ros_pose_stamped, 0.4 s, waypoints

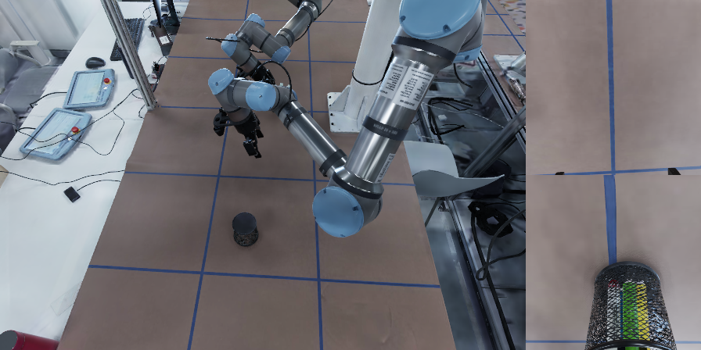R 378 -25 103, -64 0 -77, -2 -100 1, 14. L 429 394 204, -34 1 -94, -2 -100 0, 88. Camera 369 1098 1067, 4 -56 -83, -100 -5 -1
right_pose: {position: {x: 0.3775, y: -0.0249, z: 0.1030}, orientation: {x: 0.940, y: -0.010, z: -0.340, w: 0.001}}
right_gripper: {position: 0.0142}
left_pose: {position: {x: 0.4286, y: 0.3935, z: 0.2045}, orientation: {x: -0.985, y: 0.010, z: 0.175, w: 0.003}}
left_gripper: {position: 0.0876}

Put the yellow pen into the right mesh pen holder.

right_pose: {position: {x: 0.3975, y: -0.0238, z: 0.1330}, orientation: {x: 0.940, y: -0.010, z: -0.342, w: -0.002}}
right_gripper: {position: 0.0292}
left_pose: {position: {x: 0.4284, y: 0.3937, z: 0.2052}, orientation: {x: -0.983, y: 0.009, z: 0.182, w: 0.004}}
